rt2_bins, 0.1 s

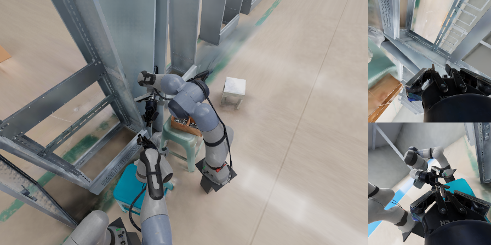R 377 -133 274, -79 59 -15, 57 63 -53, 13. L 347 -62 241, 97 -3 -24, 22 50 84, 41. Camera -227 20 1208, 44 -31 -84, -58 -82 0

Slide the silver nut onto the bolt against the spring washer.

0 128 128 127 128 128 128 255 128 125 128 128 128 126 137
